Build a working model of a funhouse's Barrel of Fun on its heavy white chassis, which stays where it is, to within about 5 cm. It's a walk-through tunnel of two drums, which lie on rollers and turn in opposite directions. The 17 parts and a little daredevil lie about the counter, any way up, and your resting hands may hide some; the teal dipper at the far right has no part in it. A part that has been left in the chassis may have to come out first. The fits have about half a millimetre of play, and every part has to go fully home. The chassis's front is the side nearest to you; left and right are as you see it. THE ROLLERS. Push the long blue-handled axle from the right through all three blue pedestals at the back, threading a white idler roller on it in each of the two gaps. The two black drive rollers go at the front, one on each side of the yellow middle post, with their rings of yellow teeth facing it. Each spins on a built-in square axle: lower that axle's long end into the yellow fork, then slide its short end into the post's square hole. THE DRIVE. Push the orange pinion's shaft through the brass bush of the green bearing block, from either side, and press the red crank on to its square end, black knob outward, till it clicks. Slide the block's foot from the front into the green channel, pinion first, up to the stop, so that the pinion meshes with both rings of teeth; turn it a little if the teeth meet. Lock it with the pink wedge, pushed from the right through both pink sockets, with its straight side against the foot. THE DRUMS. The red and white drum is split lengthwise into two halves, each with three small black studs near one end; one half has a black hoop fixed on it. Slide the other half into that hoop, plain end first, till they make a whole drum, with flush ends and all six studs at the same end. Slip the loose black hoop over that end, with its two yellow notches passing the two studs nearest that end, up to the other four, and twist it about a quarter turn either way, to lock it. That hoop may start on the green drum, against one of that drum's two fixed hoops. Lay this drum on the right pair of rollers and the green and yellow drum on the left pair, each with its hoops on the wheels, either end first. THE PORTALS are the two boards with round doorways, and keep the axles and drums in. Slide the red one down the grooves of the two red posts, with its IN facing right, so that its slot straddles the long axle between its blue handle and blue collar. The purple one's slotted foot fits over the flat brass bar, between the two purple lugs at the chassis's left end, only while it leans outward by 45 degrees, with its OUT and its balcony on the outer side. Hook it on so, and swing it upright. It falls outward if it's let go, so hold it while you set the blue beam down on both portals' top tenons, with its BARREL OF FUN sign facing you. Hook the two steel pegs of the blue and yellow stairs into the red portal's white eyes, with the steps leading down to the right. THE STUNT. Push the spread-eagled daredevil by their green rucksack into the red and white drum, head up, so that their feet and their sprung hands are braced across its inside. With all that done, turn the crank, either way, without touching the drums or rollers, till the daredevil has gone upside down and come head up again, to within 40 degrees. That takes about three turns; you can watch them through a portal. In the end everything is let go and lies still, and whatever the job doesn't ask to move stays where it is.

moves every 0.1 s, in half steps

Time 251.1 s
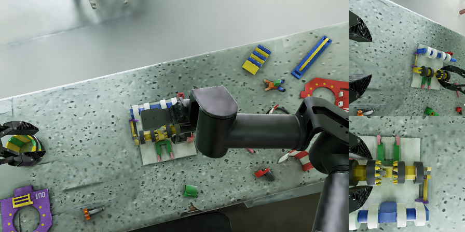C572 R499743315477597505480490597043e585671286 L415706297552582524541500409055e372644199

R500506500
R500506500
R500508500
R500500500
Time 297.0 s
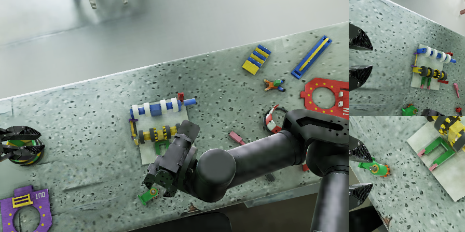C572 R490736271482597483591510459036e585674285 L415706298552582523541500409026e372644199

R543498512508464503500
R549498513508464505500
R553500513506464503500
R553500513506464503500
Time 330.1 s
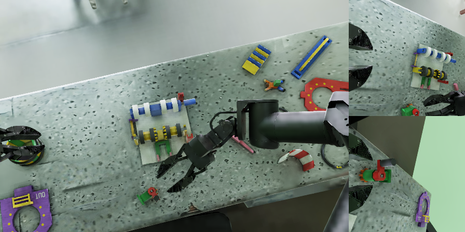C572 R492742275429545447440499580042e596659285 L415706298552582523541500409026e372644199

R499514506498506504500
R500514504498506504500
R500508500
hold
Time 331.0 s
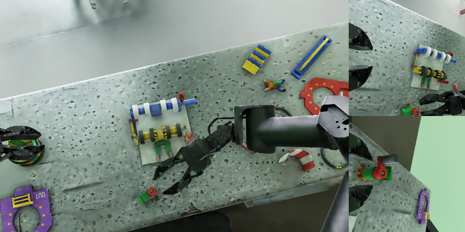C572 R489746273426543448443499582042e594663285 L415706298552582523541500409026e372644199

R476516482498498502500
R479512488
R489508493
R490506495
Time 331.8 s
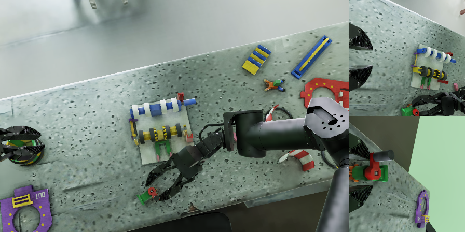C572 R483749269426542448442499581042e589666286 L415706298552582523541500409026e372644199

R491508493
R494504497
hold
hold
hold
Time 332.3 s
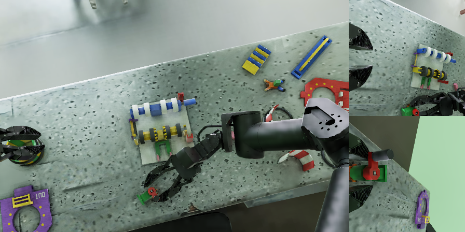C572 R482750269426542447442499581042e589667286 L415706298552582523541500409026e372644199

R500502500500500500460
R500502500500500500460
R500500498500500500470
R500500500500500500476
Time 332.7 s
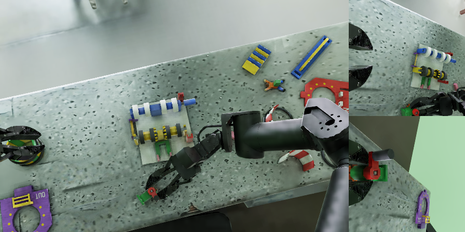C572 R482750269426542448442499581026e589666286 L415706298552582523541500409026e372644199

R500500500500500500476
R500500500500500500476
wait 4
R500476500
R500450500
R500434502
R500434502
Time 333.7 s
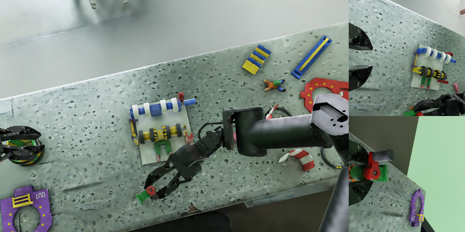C572 R482741269426542448442500582026e592661286 L415706298552582523541500409026e372644199

R500460500
R500484500e511498495
Re509506495
hold
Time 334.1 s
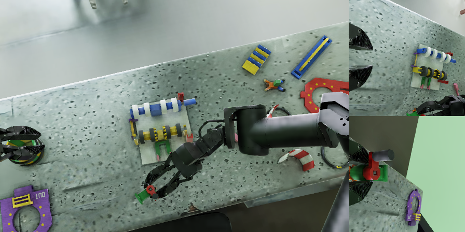C572 R482738269426542448442499581026e594659286 L415706298552582523541500409026e372644199

hold
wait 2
R504502504515492495490
R507504511527484491490
R504498517531482489490
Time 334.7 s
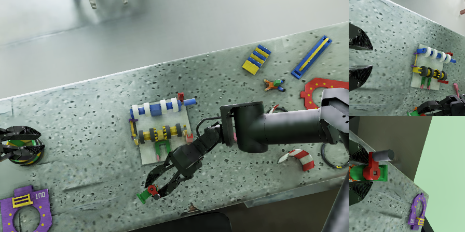C572 R483739270432552448436492577026e593655287 L415706298552582523541500409026e372644199

R507500515533482487490
R507500513533482487490
R507498513531482489490
R507498513531480489490e487466507
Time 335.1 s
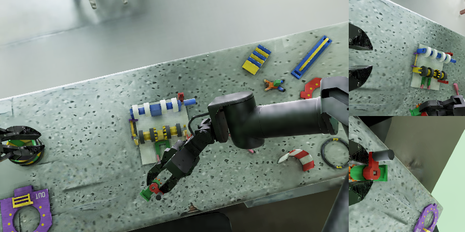C572 R486740273444569454425482564026e590646290 L415706298552582523541500409026e372644199

R507502513533480487490e487468507
R503498512533482489490
R503496512531482489490
R507498513531482487490
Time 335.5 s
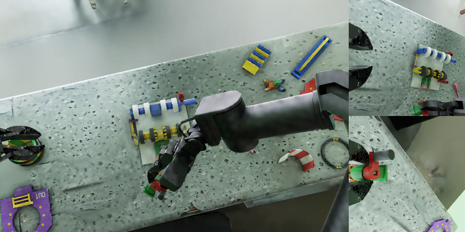C572 R487740276456583466416476549026e586639291 L415706298552582523541500409026e372644199

R509502513533480487490
R509502511531480487490
R509502511531482487490
R509502511533480487490
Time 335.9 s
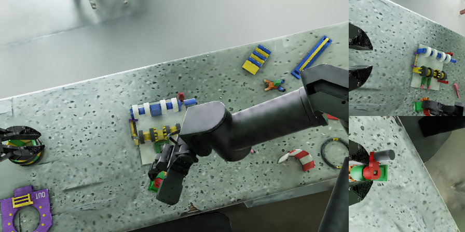C572 R489741279468593482408475531026e579631292 L415706298552582523541500409026e372644199

R509500511531480487490
R509500513531480487490e461476504
R509502513533480487490e459480504
R505502509531482489490
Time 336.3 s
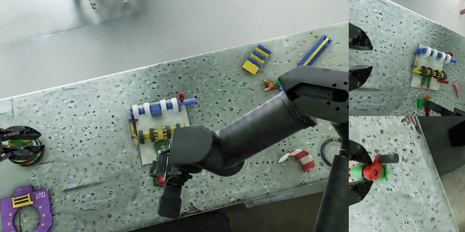C572 R491741282478598501403478513026e570626293 L415706298552582523541500409026e372644199

R509502511531482487490
R513504513532480485490
R511502511532480485490
R507502507519488492490e474504501
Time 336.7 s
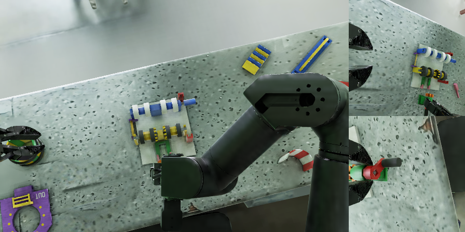C572 R492742284486597520401486496026e558621293 L415706298552582523541500409026e372644199

R507502507519488492490e476512504
R509504511527486491490
R506504501517490492490
R510504505517490490490e466512499
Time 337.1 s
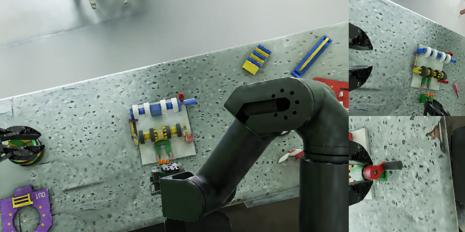C572 R493742286489594533401493486026e551623293 L415706298552582523541500409026e372644199

R508502517529484489490e450516497
R508508501517488492490
R509508495
hold
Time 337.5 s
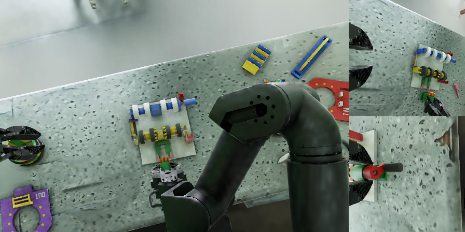C572 R494742287491590542402499480026e545625293 L415706298552582523541500409026e372644199

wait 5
R502500502500502500490
R504504504498504500490
R502504504e521516508
Re520514506
hold
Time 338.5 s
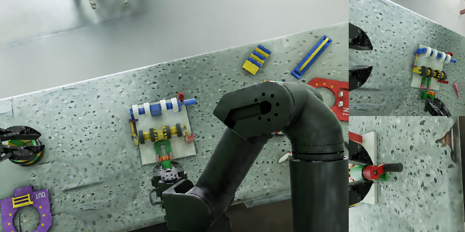C572 R495743288492591542402499482026e547627293 L415706298552582523541500409026e372644199

hold
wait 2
R500500502
R499502506
R499502512e525518506
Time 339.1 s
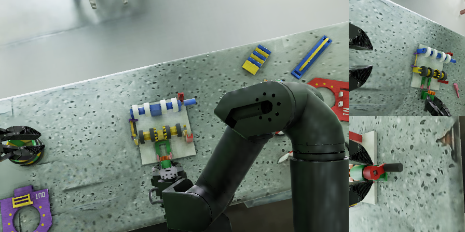C572 R494743288492591541402499481026e548627294 L415706298552582523541500409026e372644199

R499502514e533522509
R499504510
R497502510
R497500512e526516505
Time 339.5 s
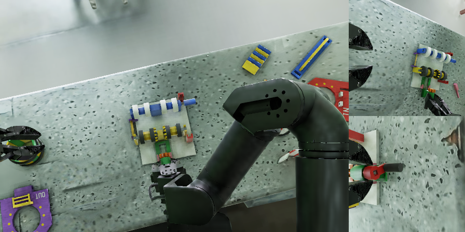C572 R494743291492591541402499481026e553630295 L415706298552582523541500409026e372644199

R497500514e532520505
R499506508
R500508502
R500508500
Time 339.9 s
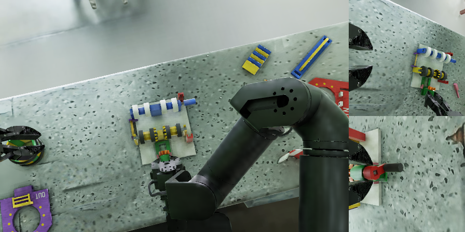C572 R494744292492591541402499482026e556633295 L415706298552582523541500409026e372644199

R500508500e518526504
R500508500e522530504
R502512498
R500500500
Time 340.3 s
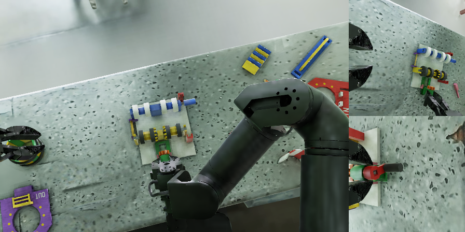C572 R494745292492591542402499482026e558637296 L415706298552582523541500409026e372644199

hold
hold
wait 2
R500500502
R500500504
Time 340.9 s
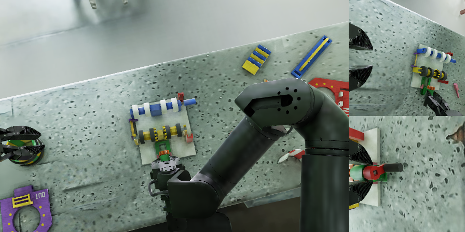C572 R494745292492591541402499482026e559637296 L415706298552582523541500409026e372644199

R499500508
R499500510e518514502
R500500500
R500500500
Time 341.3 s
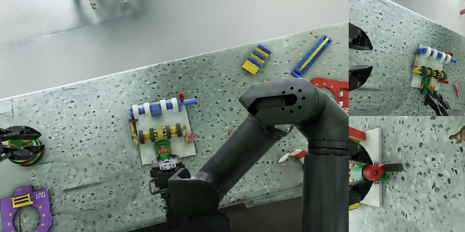C572 R494745293492591541402499482026e560638296 L415706298552582523541500409026e372644199

hold
hold
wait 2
R500498504502498500490
R499498506
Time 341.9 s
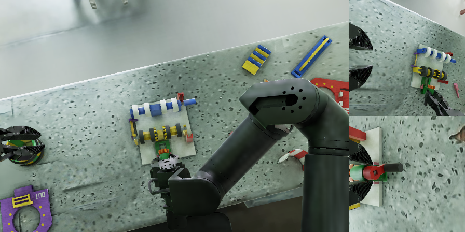C572 R494745293491591541402499481026e561638296 L415706298552582523541500409026e372644199

R499500508
R497500510e512514501
R497498514e514516501
R500500500
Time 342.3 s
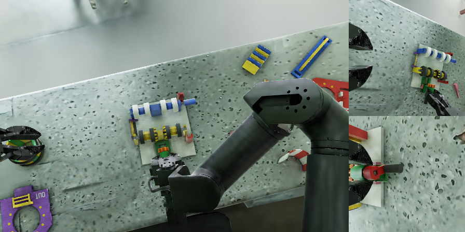C572 R493745295491591541402499480026e563640296 L415706298552582523541500409026e372644199

R500500500
hold
hold
hold
R500500500500498500514
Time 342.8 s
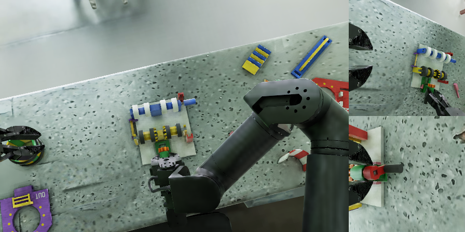C572 R493745295491591542402499481026e563640296 L415706298552582523541500409026e372644199

R500500500500498500511
R500500500500500500509
hold
hold
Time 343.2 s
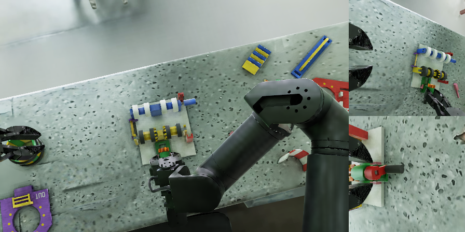C572 R493745295491590542402499480035e563640296 L415706298552582523541500409026e372644199

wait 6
R504500484
R505498472
R505500464
R507502471
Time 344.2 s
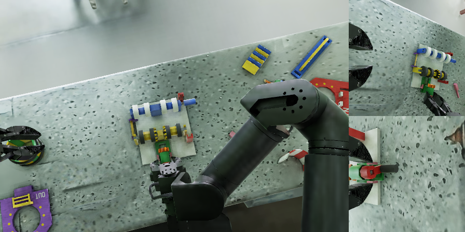C572 R494744291491590542402499481035e562641296 L415706298552582523541500409026e372644199

R506502476e508522501
R506502480e512524499
R504502480
R502500482
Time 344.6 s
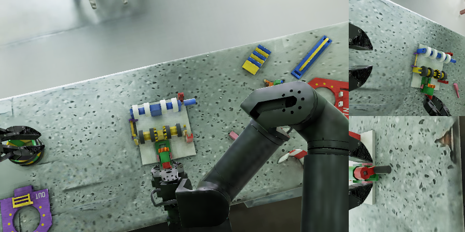C572 R495744287491590542402499481035e562644296 L415706298552582523541500409026e372644199

R502500484
R503502486
R503502492e510516499
R502502496e510514499
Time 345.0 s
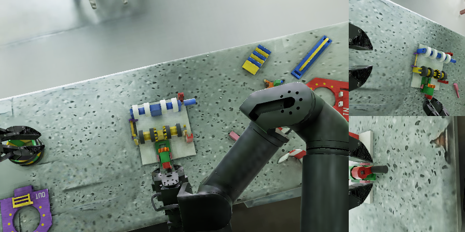C572 R495744285491590542402499480035e562646296 L415706298552582523541500409026e372644199

hold
hold
hold
R506504475484500496465
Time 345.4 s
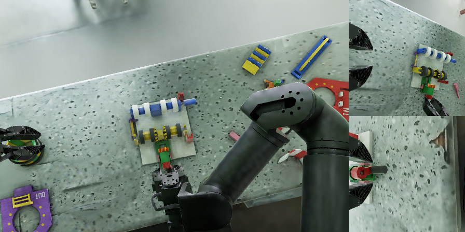C572 R496745284492592539402500480030e564646296 L415706298552582523541500409026e372644199

R513510451469500493465
R503502470480500498475
R500504478484500498494
R507514469476500496500
